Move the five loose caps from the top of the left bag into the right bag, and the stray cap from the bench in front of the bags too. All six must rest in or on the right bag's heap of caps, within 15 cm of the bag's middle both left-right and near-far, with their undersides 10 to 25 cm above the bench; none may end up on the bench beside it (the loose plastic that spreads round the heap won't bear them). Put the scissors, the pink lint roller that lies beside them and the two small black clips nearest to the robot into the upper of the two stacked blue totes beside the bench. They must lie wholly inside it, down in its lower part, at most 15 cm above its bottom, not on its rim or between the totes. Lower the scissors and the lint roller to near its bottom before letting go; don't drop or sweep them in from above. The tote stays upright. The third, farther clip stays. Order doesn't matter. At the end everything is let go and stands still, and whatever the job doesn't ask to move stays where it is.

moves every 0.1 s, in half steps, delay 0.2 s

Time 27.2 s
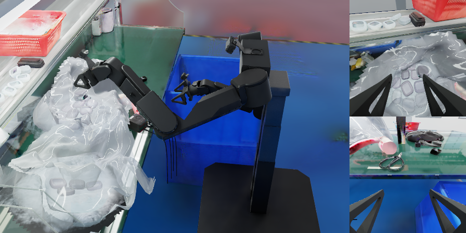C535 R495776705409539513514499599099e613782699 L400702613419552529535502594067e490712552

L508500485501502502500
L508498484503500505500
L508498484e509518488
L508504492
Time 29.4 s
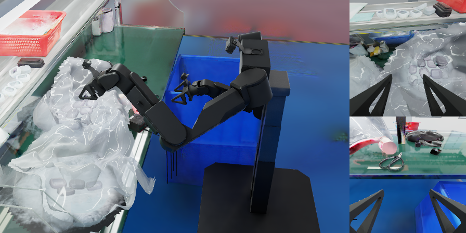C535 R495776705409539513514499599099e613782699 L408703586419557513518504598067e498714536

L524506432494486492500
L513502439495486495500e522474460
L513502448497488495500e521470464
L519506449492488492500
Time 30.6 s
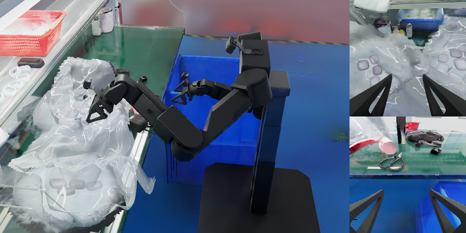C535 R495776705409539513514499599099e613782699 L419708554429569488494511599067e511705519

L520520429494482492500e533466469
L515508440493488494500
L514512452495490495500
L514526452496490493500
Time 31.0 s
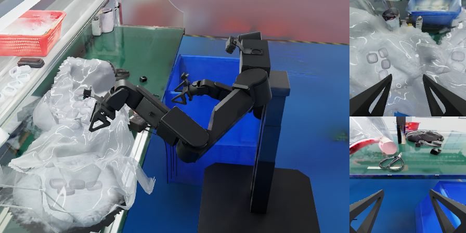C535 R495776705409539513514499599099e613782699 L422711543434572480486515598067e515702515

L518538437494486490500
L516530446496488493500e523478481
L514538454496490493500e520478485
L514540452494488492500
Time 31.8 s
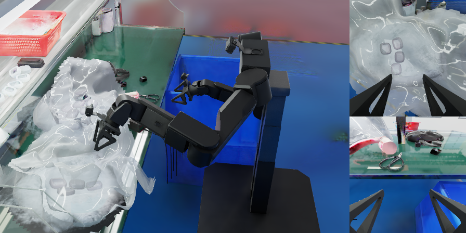C535 R495776705409539513514499599099e613782699 L428722526442575468475521594067e523699509

L513548458498490493500e512490493
L511536457495490495500
L506522467499492498500
L506524475499494496500
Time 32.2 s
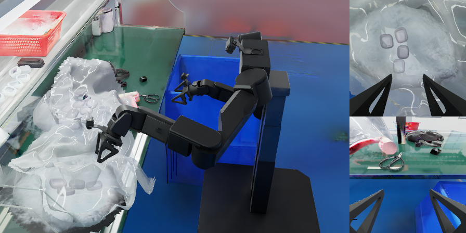C535 R495776705409539513514499599099e613782699 L430728522446576465472523593067e525699508

L507522479500494494500
L505520479499494496500
L503518478499494498500
L506522477499494496500
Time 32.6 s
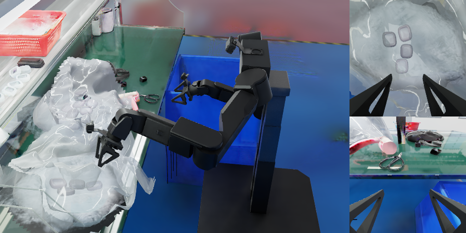C535 R495776705409539513514499599099e613782699 L430730519447576463470523592067e526699507

L508522475499494496500e505488497
L506520477499494496500e505486497
L505508479497496497500
L500496485
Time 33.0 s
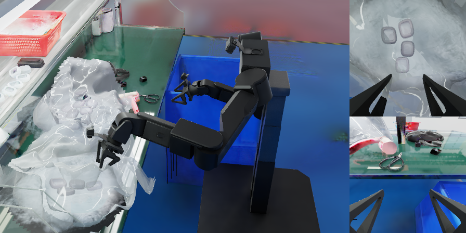C535 R495776705409539513514499599099e613782699 L431735517450578463469524592067e526699507

L501498488
L501500490
L501500490
L500500492
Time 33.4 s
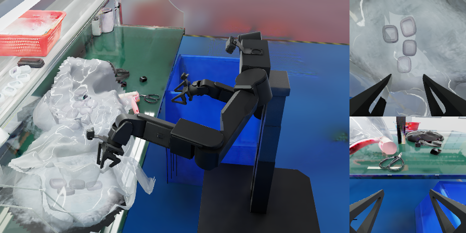C535 R495776705409539513514499599099e613782699 L432735516450578462469525592067e526698507

L500498494
hold
hold
hold
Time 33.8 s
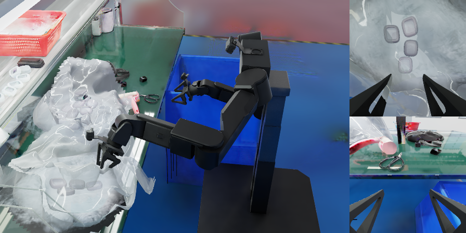C535 R495776705409539513514499599099e613782699 L431735515450578461468525591067e526697507

hold
L489520485500496498500
L479542470500492498500
L476562465501492496500
L476578480
L481564493
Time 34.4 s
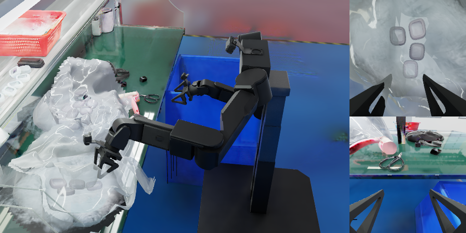C535 R495776705409539513514499599099e613782699 L429737509451577459463525590067e526698507

L487544495
L491522502500502500495
L496514507500500498495
L497510514502502499495
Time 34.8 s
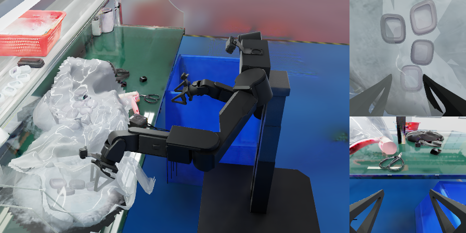C535 R495776705409539513514499599099e613782699 L427746505453577458463526589066e523701509

L494506515502502500495
L495506513502502499495
L496506516502502499495
L495506511502502500495
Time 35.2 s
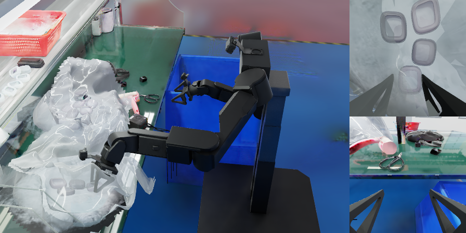C535 R495776705409539513514499599099e613782699 L427747505453578458463526589058e523701509

L498504508500502500495
L501502502500500500495
L499498504500500500495
L499498504500500500495
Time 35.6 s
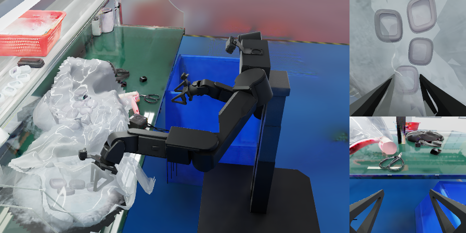C535 R495776705409539513514499599099e613782699 L426748506453578459464525590051e523702509

L498498501500502500495
L498498501500502500495
L500498500500500502495
L499452510500500502507
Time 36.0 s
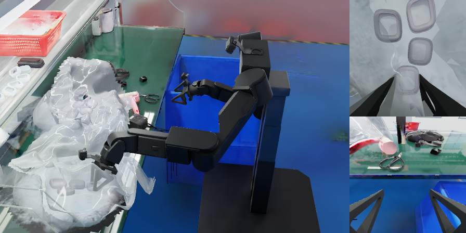C535 R495776705409539513514499599099e613782699 L426748506453578459464525590047e522702509

L499408518
L492402516
L493430513
L503482503
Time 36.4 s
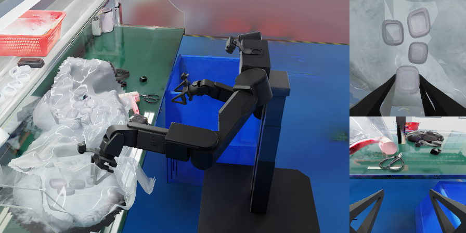C535 R495776705409539513514499599099e613782699 L426739509453579460464524590047e522700510

L503496497
L503498497
L503498497
L503498497
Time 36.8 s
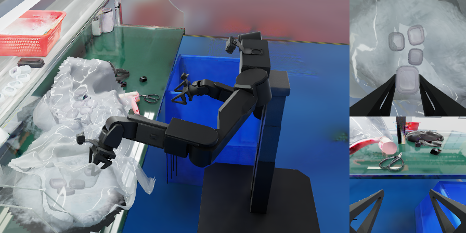C535 R495776705409539513514499599099e613782699 L425734510453579460463524590047e522697510

L503498497
L500496498
hold
hold
hold
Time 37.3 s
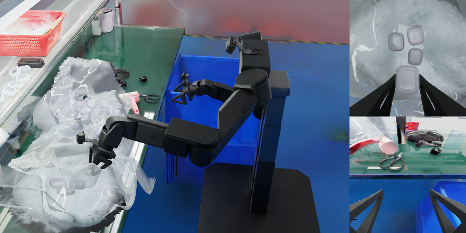C535 R495776705409539513514499599099e613782699 L425733510452578460464524590047e522697510

hold
L493474535504510499500
L484446572510518501500
L474422594513524505500
L471424608513528505500
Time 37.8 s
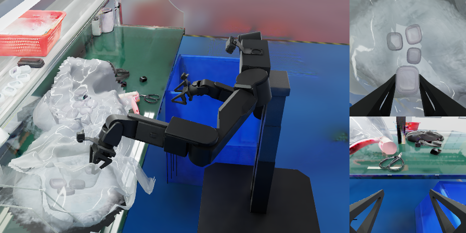C535 R495776705409539513514499599099e613782699 L426731512453579462467524591047e521696510

L472426609513526505500
L474422603515524506500
L474422601515522506500
L474424601513520507500e465462532
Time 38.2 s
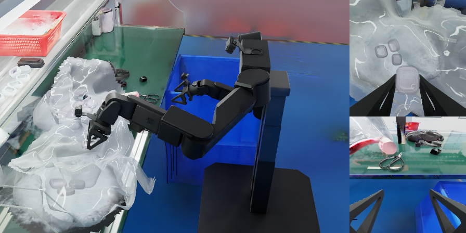C535 R495776705409539513514499599099e613782699 L421717531446581476483518597047e517692513

L475444591511516505500e467464533
L479462575503512503500
L482482572506510500500
L487496544505506497500
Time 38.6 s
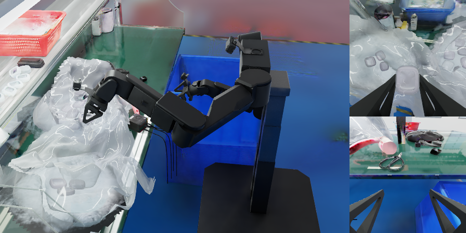C535 R495776705409539513514499599099e613782699 L416702551439579490497510599047e511686519

L487504544505506495500
L484510554505506495500e479478528
L479514573505508495500e470476538
L485506552500506498500
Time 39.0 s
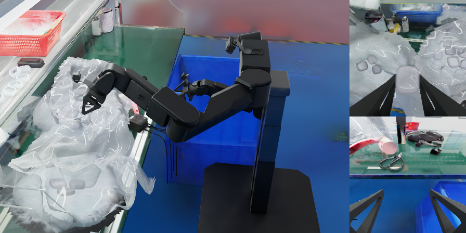C535 R495776705409539513514499599099e613782699 L414703562441581496502507600047e506685524

L486512548505506497500
L485522552505506495500
L480528563506506493500
L486524556504506493500e477488535
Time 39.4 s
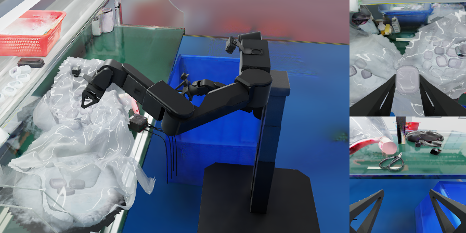C535 R495776705409539513514499599099e613782699 L412704571441581499507507599047e502682530

L488530555504506493500e479488534
L484522547501504494500
L478518561505506495500
L485514552505506497500
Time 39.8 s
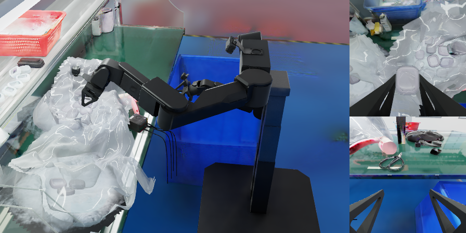C535 R495776705409539513514499599099e613782699 L410709583445583503513505599047e498681536

L488520555505506495500
L484526554506506493500
L480532561506506491500e475500551
L489528553504504493500e481496541
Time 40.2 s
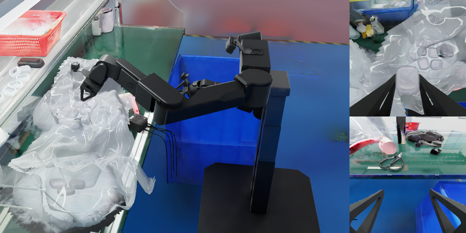C535 R495776705409539513514499599099e613782699 L407710593446584507518503598047e494681543

L486526546501504496500
L481524551505504495500
L479532557506504493500
L489526551503504495500
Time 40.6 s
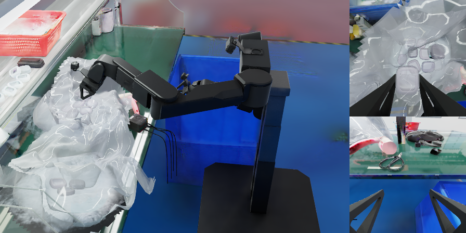C535 R495776705409539513514499599099e613782699 L405714604449585511523501597047e490681551

L494548540504502493500
L489562528505500495500
L489578528504500493500
L495572528504500493500
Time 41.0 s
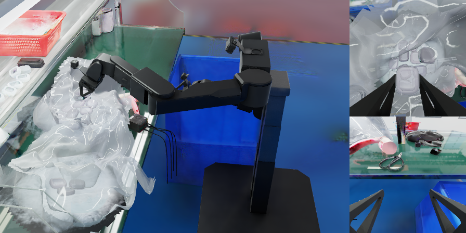C535 R495776705409539513514499599099e613782699 L402720614450585514526499596047e487684559

L498552524
L498530508503498497516
L498518500503498497516
L500510502503498497511
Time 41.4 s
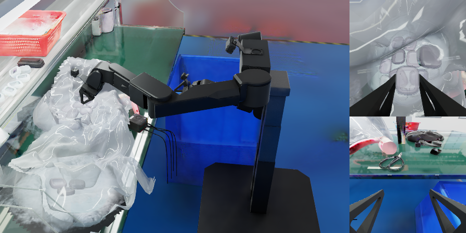C535 R495776705409539513514499599099e613782699 L401729618451586515528499596049e485688562

L500510502
L500510502
L500510502
L501510502
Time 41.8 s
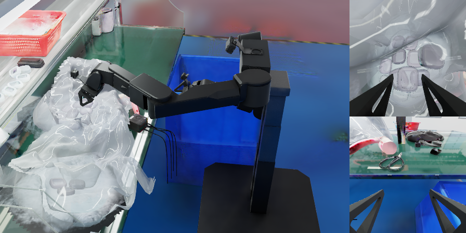C535 R495776705409539513514499599099e613782699 L401730617452586515527498596061e485689562

L507466496
L512422486500500502500
L511396455500500508500
L512394429501502513500
